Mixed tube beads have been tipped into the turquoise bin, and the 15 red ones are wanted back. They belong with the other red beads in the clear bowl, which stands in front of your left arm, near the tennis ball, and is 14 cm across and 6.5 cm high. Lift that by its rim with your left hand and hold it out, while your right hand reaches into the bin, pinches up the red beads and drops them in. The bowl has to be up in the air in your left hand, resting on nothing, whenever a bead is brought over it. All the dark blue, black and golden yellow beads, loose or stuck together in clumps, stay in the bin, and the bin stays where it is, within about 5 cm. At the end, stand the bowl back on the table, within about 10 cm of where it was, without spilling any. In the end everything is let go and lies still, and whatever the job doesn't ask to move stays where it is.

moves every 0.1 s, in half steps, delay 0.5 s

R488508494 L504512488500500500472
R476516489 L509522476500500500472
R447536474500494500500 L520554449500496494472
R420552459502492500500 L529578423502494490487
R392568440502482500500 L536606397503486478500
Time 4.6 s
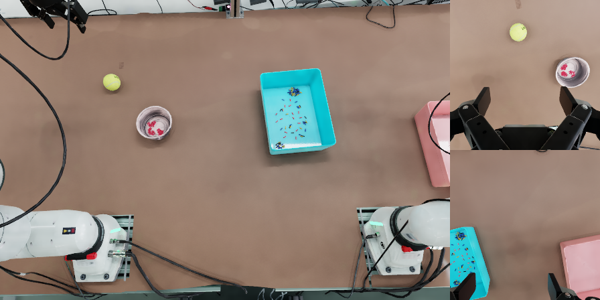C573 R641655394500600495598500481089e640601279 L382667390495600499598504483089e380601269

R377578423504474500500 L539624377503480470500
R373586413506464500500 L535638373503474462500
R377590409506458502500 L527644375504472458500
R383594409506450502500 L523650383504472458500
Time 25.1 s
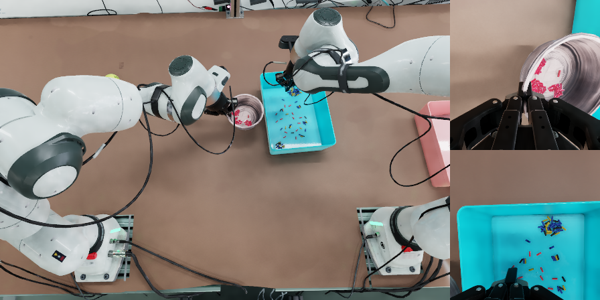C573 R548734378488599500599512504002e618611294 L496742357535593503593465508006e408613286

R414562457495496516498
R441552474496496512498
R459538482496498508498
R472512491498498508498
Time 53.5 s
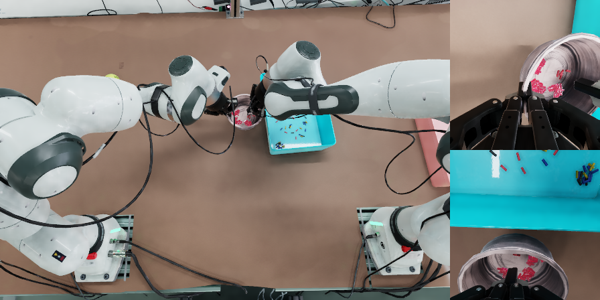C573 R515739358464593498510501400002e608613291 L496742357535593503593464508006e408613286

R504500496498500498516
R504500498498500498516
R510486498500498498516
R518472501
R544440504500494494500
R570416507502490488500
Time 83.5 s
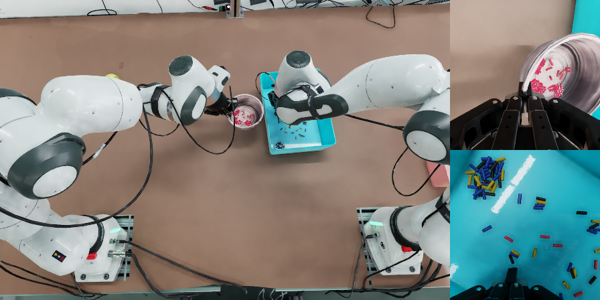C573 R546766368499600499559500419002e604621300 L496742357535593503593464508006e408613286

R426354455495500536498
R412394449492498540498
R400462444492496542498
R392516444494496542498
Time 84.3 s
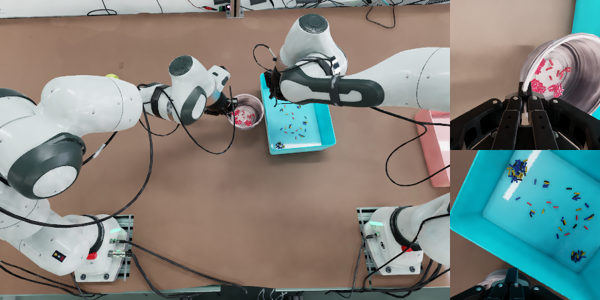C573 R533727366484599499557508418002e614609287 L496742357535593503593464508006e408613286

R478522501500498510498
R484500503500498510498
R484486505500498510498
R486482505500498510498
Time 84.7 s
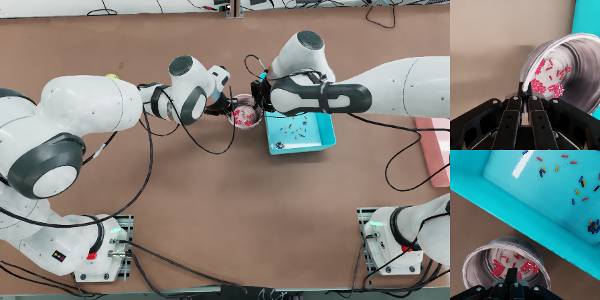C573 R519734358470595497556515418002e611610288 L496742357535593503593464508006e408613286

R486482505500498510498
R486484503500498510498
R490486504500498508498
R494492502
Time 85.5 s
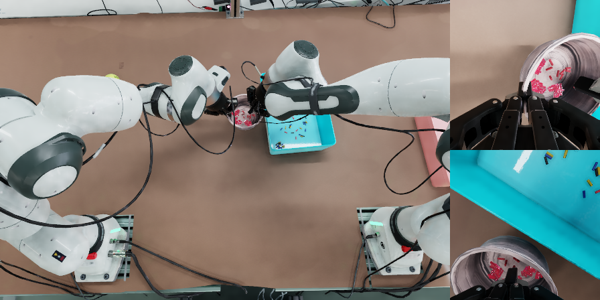C573 R516740358466594496556517419002e609613292 L496742357535593503593464508006e408613286

hold
hold
hold
hold
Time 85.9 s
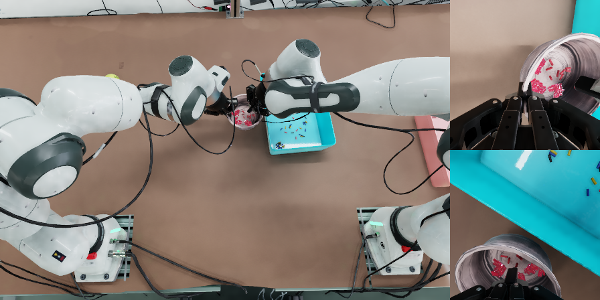C573 R515739358465593496556518419002e609613292 L496742357535593503593464508006e408613286

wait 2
R502498498500500500514
R502498498500500500513
R510486496500500500513
R518476497
R544450494500500492500
R572428493501498486500
R616418493501496472500
R650416494506496460500
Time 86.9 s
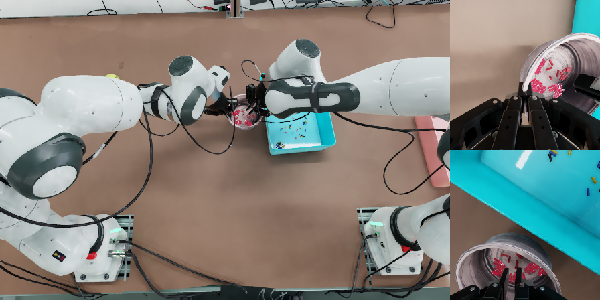C573 R515739358464593496556518419014e609613292 L496742357535593503593464508006e408613286

R675448489506498452500
R685480483508498450500
R673538473508498456500
R659580468505500462500
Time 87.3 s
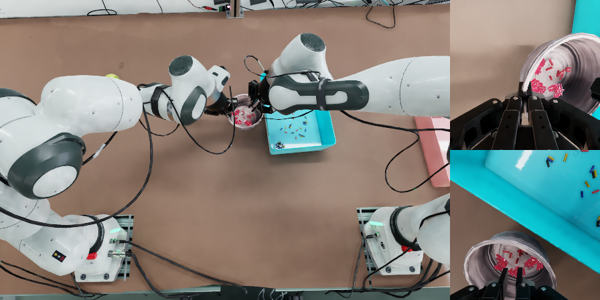C573 R519732359466594496557517419015e613610288 L496742357535593503593464508006e408613286

R630620463505500474500
R603642466505502484500
R575644473506502490500
R555644480504500492500
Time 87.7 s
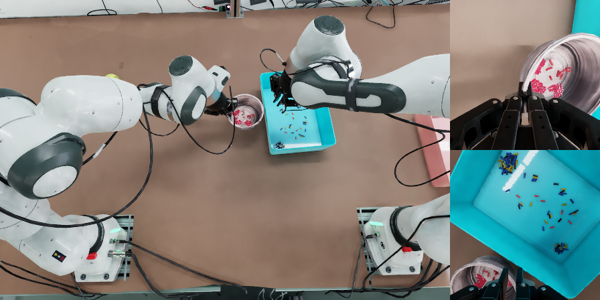C573 R541723358485599497562507422015e621604280 L496742357535593503593464508006e408613286

R534628491504500494500
R520614501504500494500
R512592508502498494500
R508574512502498494500
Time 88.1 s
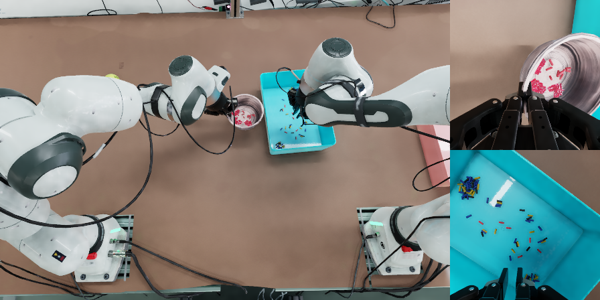C573 R559738351495600497563501422015e623603279 L496742357535593503593464508006e408613286

R505554514502498494500
R503542516504498494500
R503532518504498496500
R501528518504498496500
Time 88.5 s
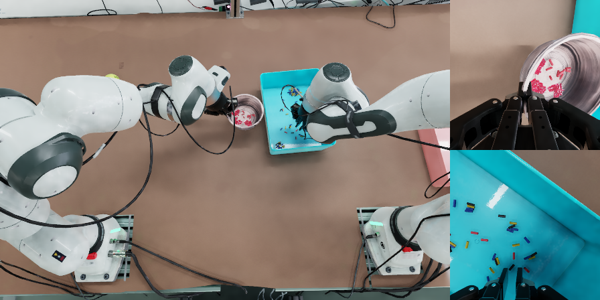C573 R564756348496600498562501422015e619606284 L496742357535593503593464508006e408613286

R501526516
R501524516
R501524516
R501522516
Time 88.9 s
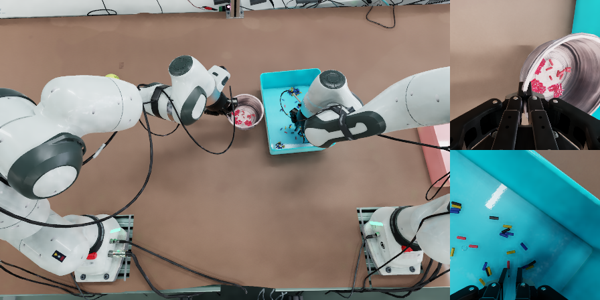C573 R565762347497600498562500422015e616609288 L496742357535593503593464508006e408613286

R501522516
R501520516
R501518516
R501518516
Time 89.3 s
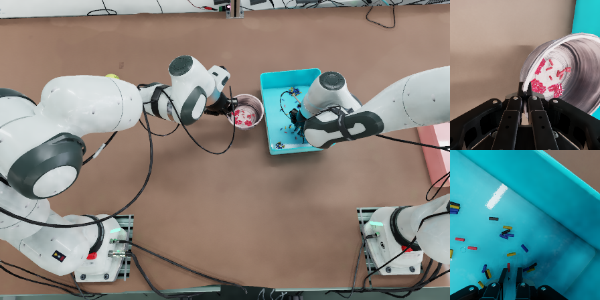C573 R565764347496600498562501422015e615609289 L496742357535593503593464508006e408613286

R501518516
R501516514
R500512510
R498506506
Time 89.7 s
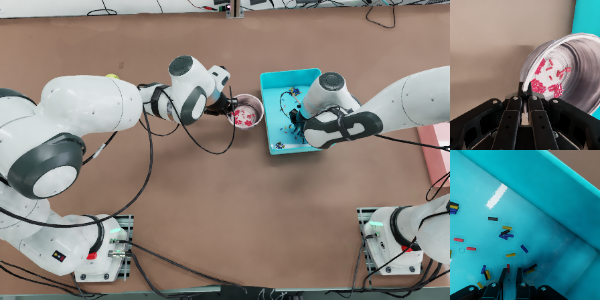C573 R565764347496600498562501422015e615610290 L496742357535593503593464508006e408613286

hold
hold
hold
hold
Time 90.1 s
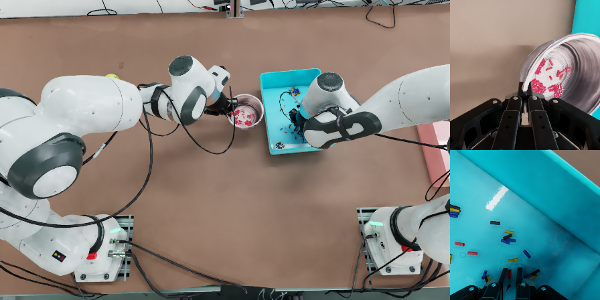C573 R565766349498600499563501423015e614610291 L496742357535593503593464508006e408613286

R500502498500500500485
R500502498500500500485
R500502498500500500485
R502500498
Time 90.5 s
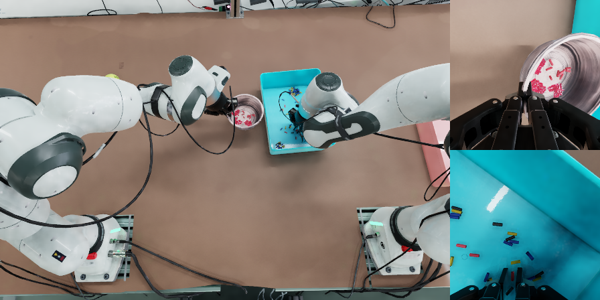C573 R565767349498600499563501422015e614611292 L496742357535593503593464508006e408613286

R500484500
R500466500
R494422508
R492380512
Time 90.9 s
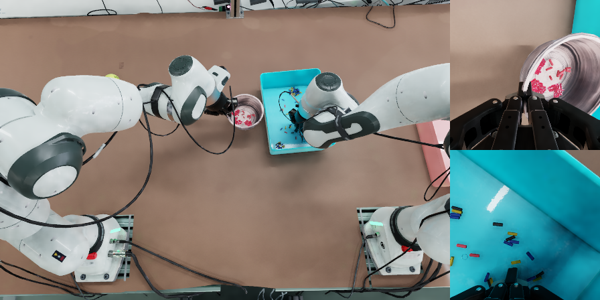C573 R565767349498600499563501422002e614611292 L496742357535593503593464508006e408613286

R475334519
R463304521
R433304515500500510498
R406318510497500520498
R368364501495502534498
R340406496490500542498
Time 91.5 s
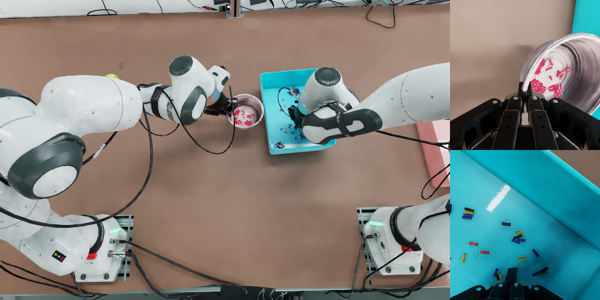C573 R563760352499600499563500422002e615609289 L496742357535593503593464508006e408613286

R328468491490496544498
R322514493490494544498
R344554498493494536498
R366576503493496528498
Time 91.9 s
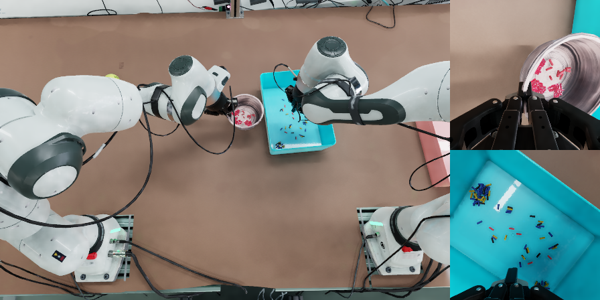C573 R554734358494600501562505422002e621604281 L496742357535593503593464508006e408613286

R404570506495496520498
R430552505495496516498
R454520504498496512498
R468494501498496510498
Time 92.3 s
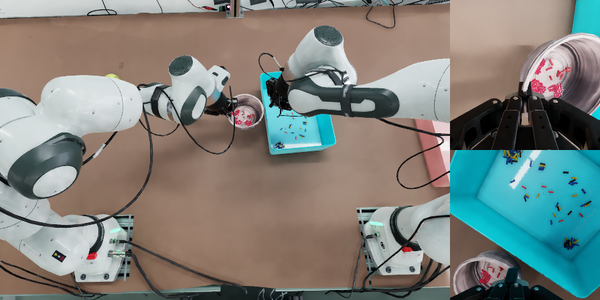C573 R531727357475597499560515421002e618605282 L496742357535593503593464508006e408613286

R476480497498498510498
R480474493498496508498
R482478489498496508498
R484480489498496508498
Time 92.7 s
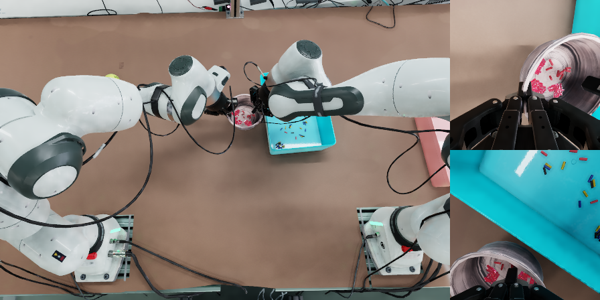C573 R519741358469595497559517421002e610612291 L496742357535593503593464508006e408613286

R488482488498498506498
R494486492
R500488494
R504490494
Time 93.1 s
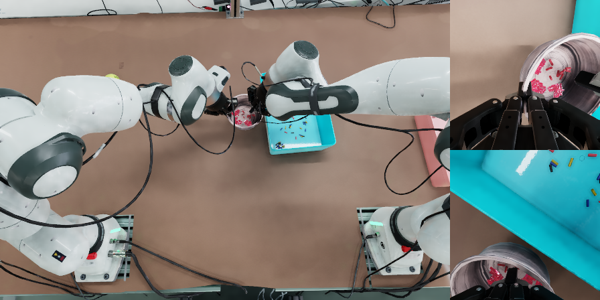C573 R517741359468595497559518421002e609614292 L496742357535593503593464508006e408613286

R504494494
R506496496
R506500496
R506502496
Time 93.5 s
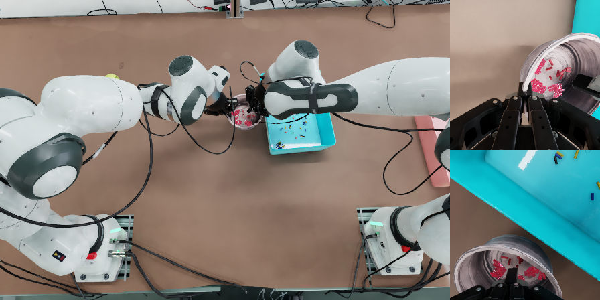C573 R515740359465594496559519422002e609613292 L496742357535593503593464508006e408613286

R506504498
R506504498
R504502498
hold
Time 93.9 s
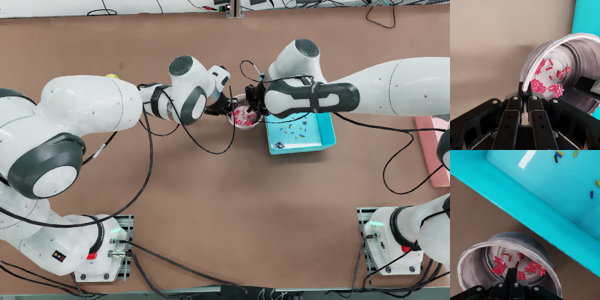C573 R515739358465593496559519422002e609613292 L496742357535593503593464508006e408613286

hold
hold
hold
hold
hold
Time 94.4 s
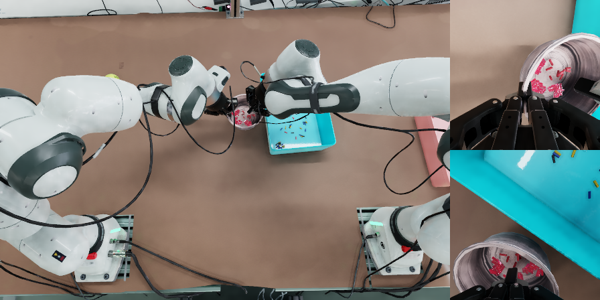C573 R515739358465594496559519422002e609613292 L496742357535593503593464508006e408613286

hold
R498500502500500500520
R498500502500500500520
R506488500502498500520
R512474498502498500508
R538446489502490492500
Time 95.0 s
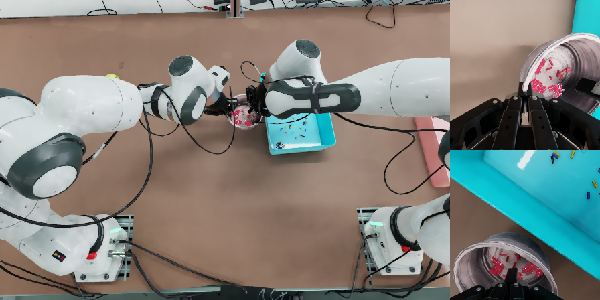C573 R515739358465594496559519422002e609613291 L496742357535593503593464508006e408613286

R563422480505482486500
R603412466507468470500
R636412457512456458500
R650452452514452455500
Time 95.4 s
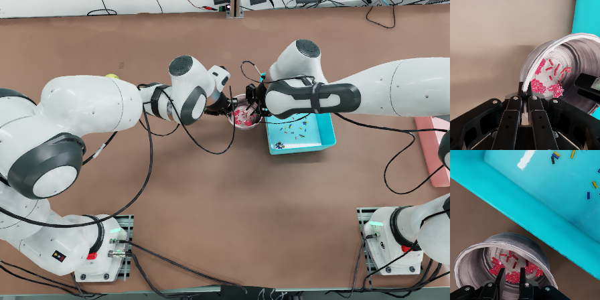C573 R516738358465594496559519422022e610612291 L496742357535593503593464508006e408613286

R650492452514454455500
R634558459511462462500
R617608469509468470500
R587640481507478480500
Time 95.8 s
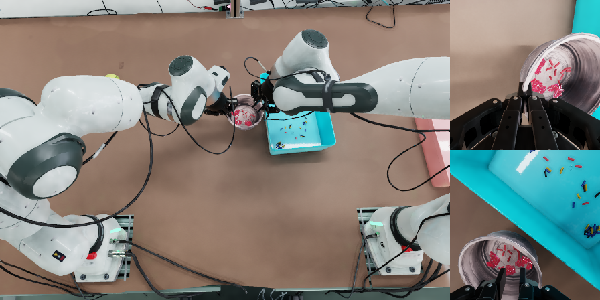C573 R523729356472596495567516428022e615608285 L496742357535593503593464508006e408613286

R562652494506486488500
R534642503504490492500
R518630511504492494500
R505608516502494494500
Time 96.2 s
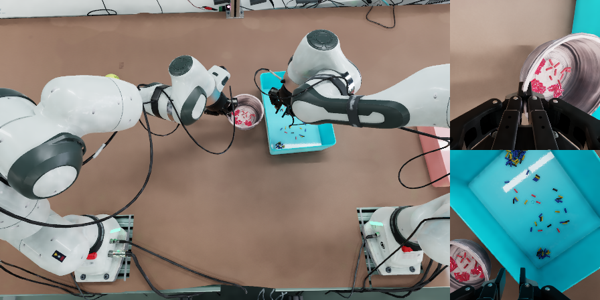C573 R543727348492600496583505444022e621603277 L496742357535593503593464508006e408613286

R499590518502494496500
R497570518502494496500
R493556518502494496500
R493544518504494496500
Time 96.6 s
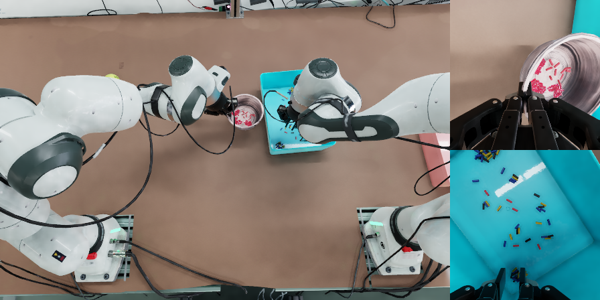C573 R553746344497600498585501448022e619604280 L496742357535593503593464508006e408613286

R491536520504494496500
R491532520504496496500
R491530518
R491528518
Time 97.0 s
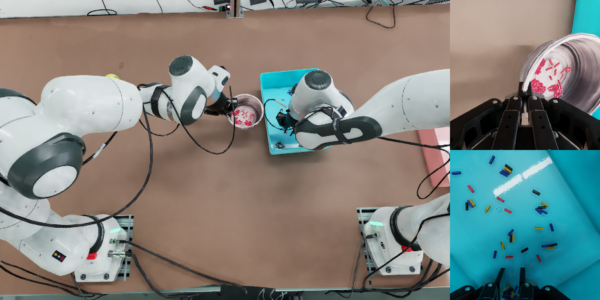C573 R554759344497600497586501448022e614608287 L496742357535593503593464508006e408613286

R491526518
R491526518
R491526518
R491524520
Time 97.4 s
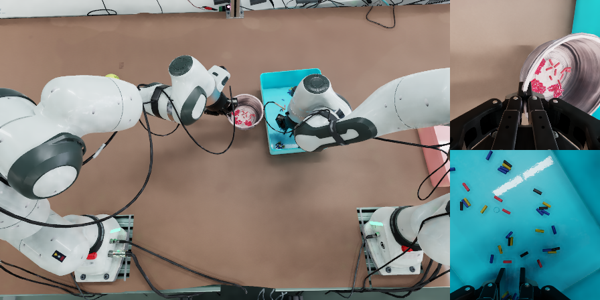C573 R554762344497600498586501449022e612610289 L496742357535593503593464508006e408613286

R489524518
R489520518
R489518518
R489518518
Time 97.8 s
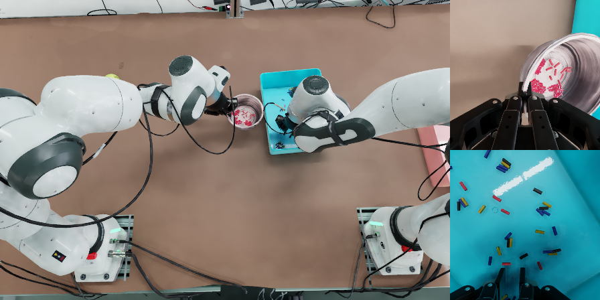C573 R554764344498600498586501449022e612611290 L496742357535593503593464508006e408613286

R489518518
R491516516
R494514512
R496508506
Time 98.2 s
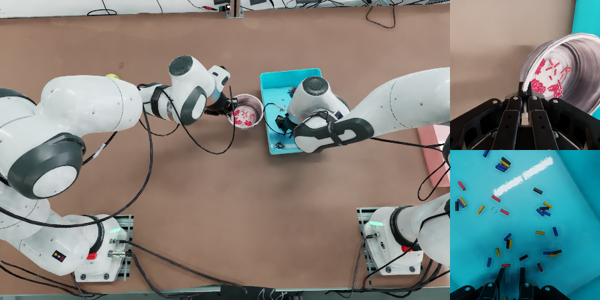C573 R554764344498600498586501449022e611611290 L496742357535593503593464508006e408613286

hold
R500500500
hold
hold
